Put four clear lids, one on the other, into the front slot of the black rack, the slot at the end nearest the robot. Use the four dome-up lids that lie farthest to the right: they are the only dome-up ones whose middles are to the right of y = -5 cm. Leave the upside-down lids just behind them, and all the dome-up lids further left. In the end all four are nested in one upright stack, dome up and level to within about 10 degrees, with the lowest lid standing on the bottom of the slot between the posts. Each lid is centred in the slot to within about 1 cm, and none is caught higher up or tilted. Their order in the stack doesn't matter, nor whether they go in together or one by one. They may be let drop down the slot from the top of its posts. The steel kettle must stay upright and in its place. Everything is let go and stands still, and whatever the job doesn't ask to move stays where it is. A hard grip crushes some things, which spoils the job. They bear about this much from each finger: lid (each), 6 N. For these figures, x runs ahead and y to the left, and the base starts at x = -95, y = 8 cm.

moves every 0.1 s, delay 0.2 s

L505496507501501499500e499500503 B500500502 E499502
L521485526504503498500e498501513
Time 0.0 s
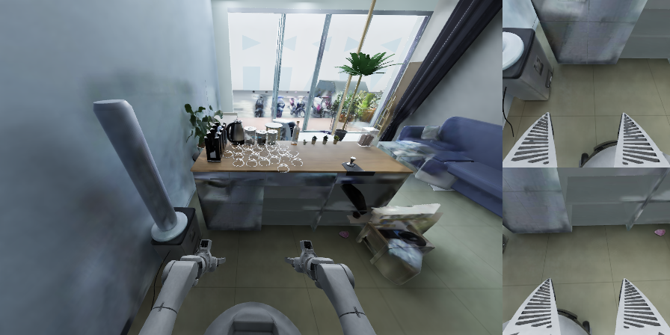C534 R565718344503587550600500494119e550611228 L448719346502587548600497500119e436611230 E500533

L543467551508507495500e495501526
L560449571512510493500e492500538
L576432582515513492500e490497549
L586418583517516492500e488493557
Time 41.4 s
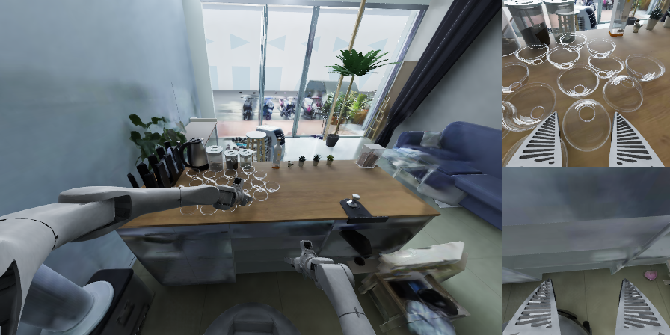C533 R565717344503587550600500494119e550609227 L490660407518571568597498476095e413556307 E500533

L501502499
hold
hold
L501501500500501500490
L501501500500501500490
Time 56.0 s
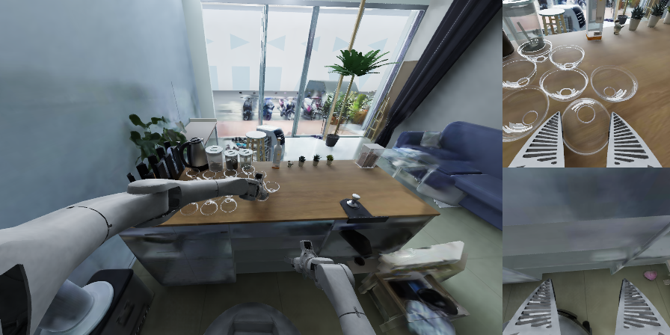C533 R565717344503587550600500494119e550609227 L516659418522571567596499471085e437557315 E500533

L477454494
L467454498
L459453501
L459453500
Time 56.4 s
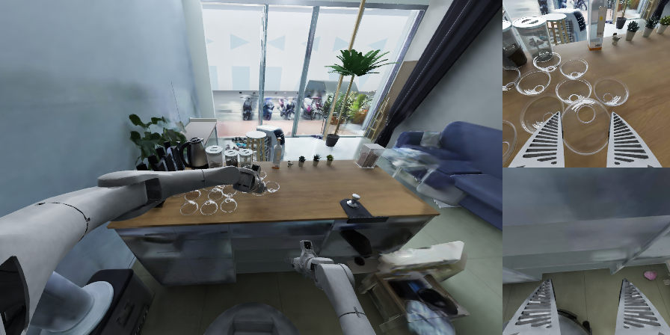C533 R565717344503587550600500494119e550609227 L510643413522571567595498470085e425550314 E500533

L459453500
L460453500
L475471502
L490489503
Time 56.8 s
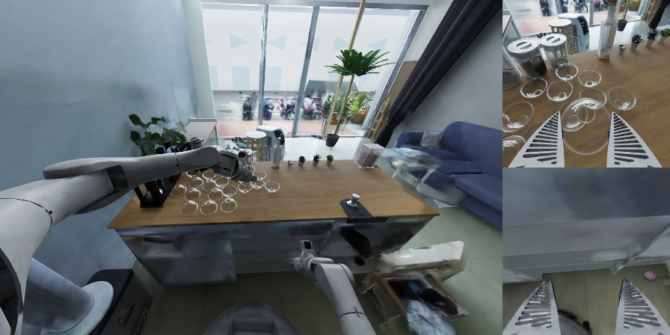C533 R565717344503587550600500494119e550609227 L495625413522571566595498470085e411540310 E500533

hold
hold
hold
hold
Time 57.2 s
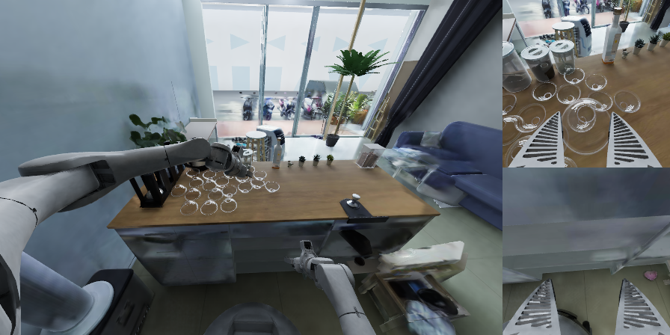C533 R565717344503587550600500494119e550609227 L490621413521571567596499471085e406537307 E500533

hold
L497497503e498501499
L487492512502499499500e494502495
L470489523504498498500e487505490
L449485532504497497500e481507484
L427486534504496498500e477508478
L405490529503494500500e475507474
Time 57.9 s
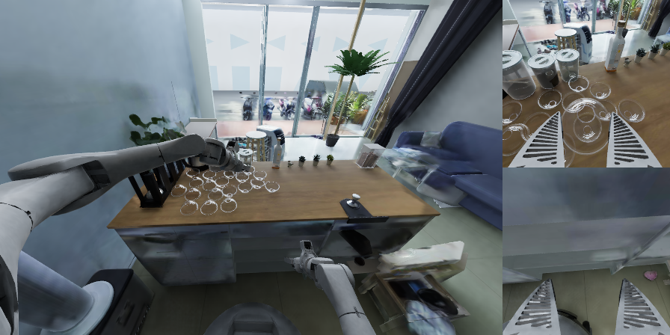C533 R565717344503587550600500494119e550609227 L484614421523567571596497471085e403538304 E500533

L386494520501493501500e474506469
L369497508499491502500e474504466
L359502493496489503500e475502464
L358504477495489503500e478499464
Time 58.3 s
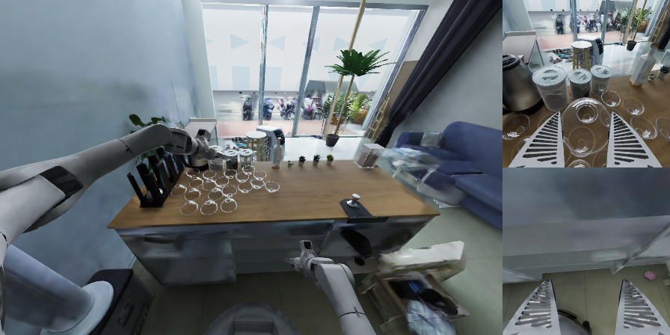C533 R565717344503587550600500494119e550609227 L445603434519562576598496478085e393539294 E500533

L365504464493489502500e480496464
L376504454492488502500e484493467
L395500451493488501500e487492470
L416499454495490500500e490493474
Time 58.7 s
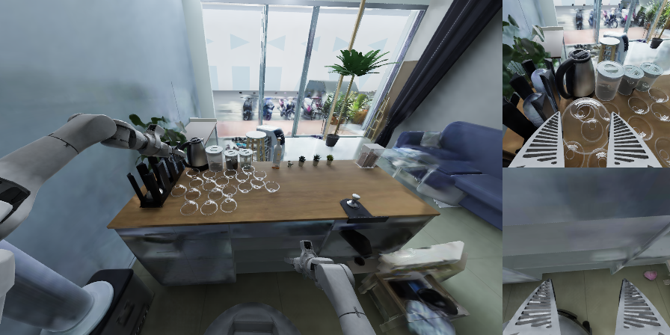C533 R565717344503587550600500494119e550609227 L390599426507566575600498493085e384538280 E500533

L439500463496493499500e494494481
L463504475496496500500e497496490
L484503489498498500500e499499497
L496502497
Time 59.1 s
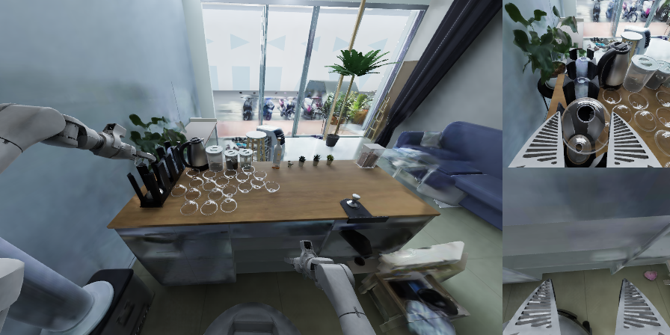C533 R565717344503587550600500494119e550609227 L360597411498570572600498504085e380535270 E500533

L498503498
L498503499
L499502499
L499502499
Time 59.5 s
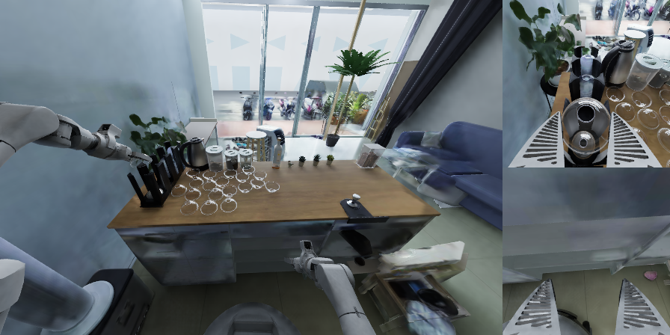C533 R565717344503587550600500494119e550609227 L358597410498570571600498506085e380535270 E500533

L499502499
hold
hold
hold
L500516501e500506500
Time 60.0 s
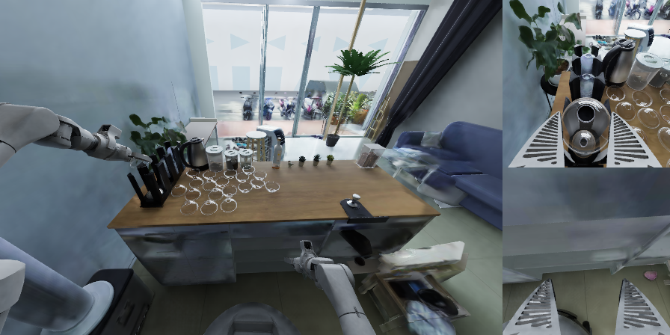C533 R565717344503587550600500494119e550609227 L357597410498571571600498506085e380536269 E500533

L500545502e501516500
L501555500e501519499
L501535497e501512499
L501511499
hold
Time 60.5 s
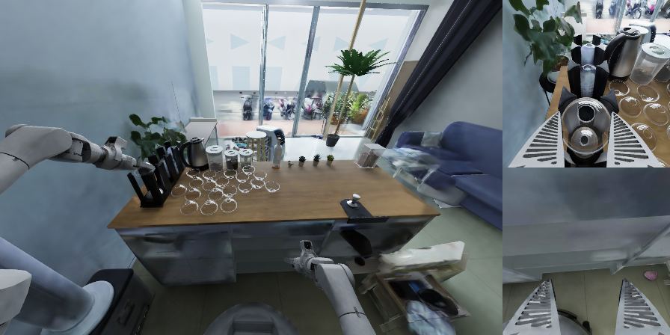C533 R565717344503587550600500494119e550609227 L357611410497571571600498506085e380540269 E500533

hold
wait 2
L499500501
L497500501
hold
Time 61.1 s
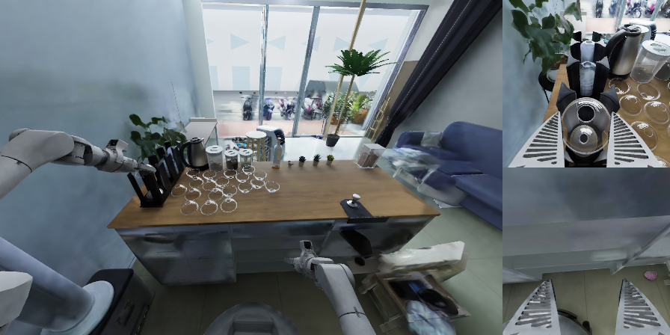C533 R565717344503587550600500494119e550609227 L357613410497571571600498506085e380541269 E500533

hold
L501500501500500500535
L501500500500500500535
L500500500500500500518
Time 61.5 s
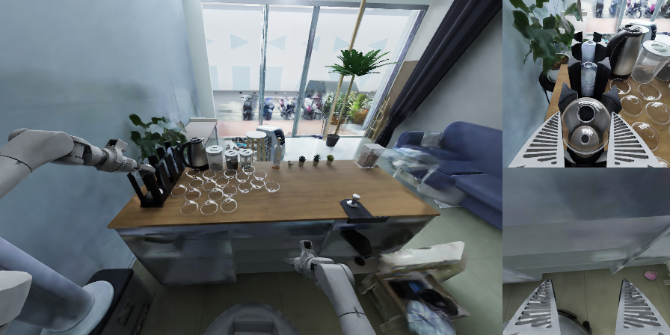C533 R565717344503587550600500494119e550609227 L357613410497571571600498506093e380541269 E500533

hold
hold
hold
hold
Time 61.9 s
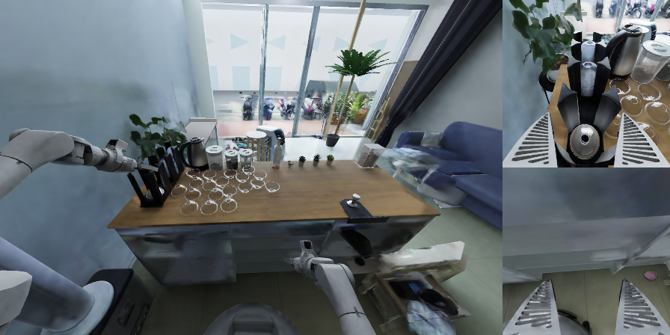C533 R565717344503587550600500494119e550609227 L357613410497571571600498506119e380540270 E500533

L500482500
L500465500
L500453501500500500478
L500450501500500500478
L500456501501500500491
L500465501
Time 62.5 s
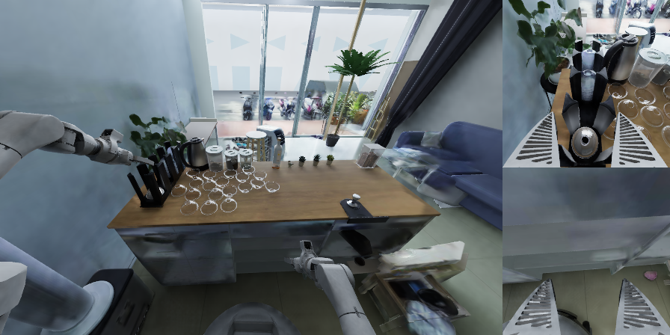C533 R565717344503587550600500494119e550609227 L357600410498571570600498506100e380536270 E500533

L500483500
L500493501
hold
hold
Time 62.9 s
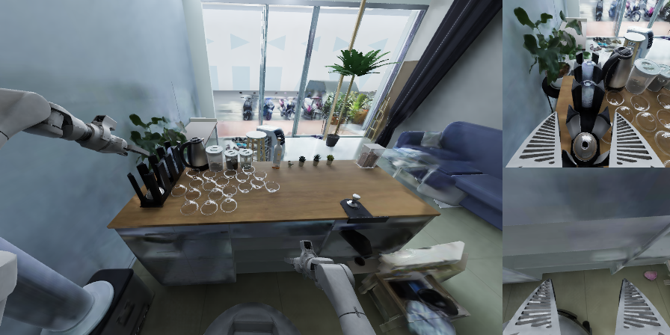C533 R565717344503587550600500494119e550609227 L356589410497570571600498506095e380532271 E500533

L501502499
L501502499
hold
hold
hold
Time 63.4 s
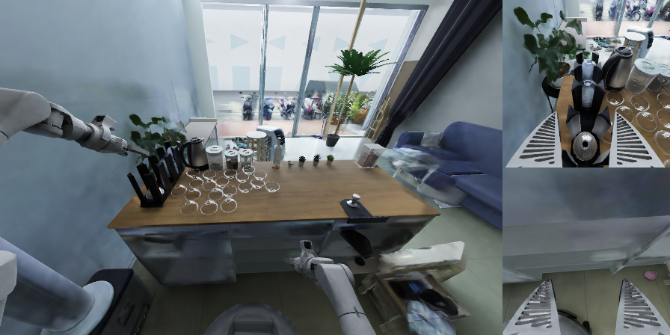C533 R565717344503587550600500494119e550609227 L356589410497570571600498506095e380532271 E500533

hold
hold
hold
hold
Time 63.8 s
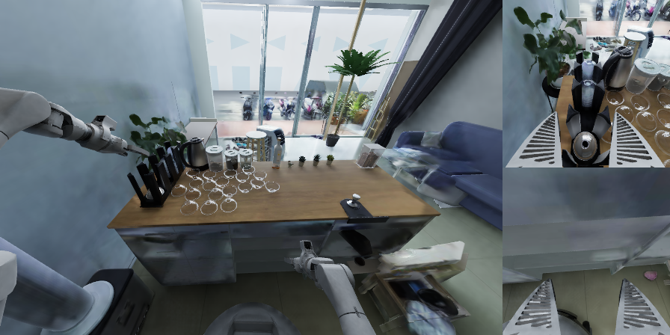C533 R565717344503587550600500494119e550609227 L356589410497571571600498506095e380532271 E500533

hold
hold
hold
hold
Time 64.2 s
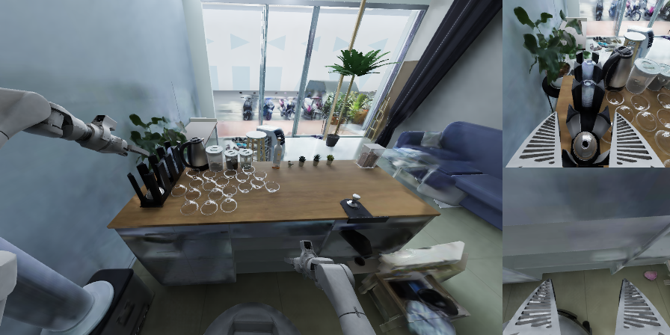C533 R565717344503587550600500494119e550609227 L356589410497571571600498506095e380532271 E500533

hold
hold
hold
hold
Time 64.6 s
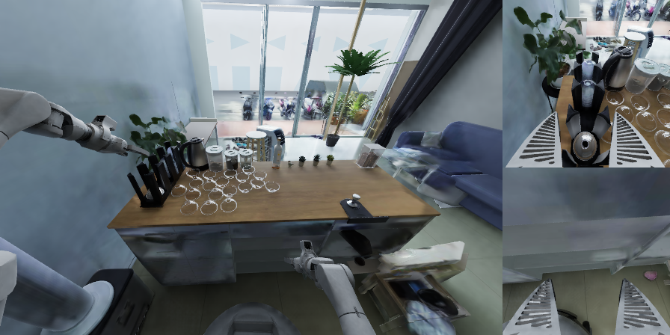C533 R565717344503587550600500494119e550609227 L357589410497571571600498506095e380532271 E500533

done
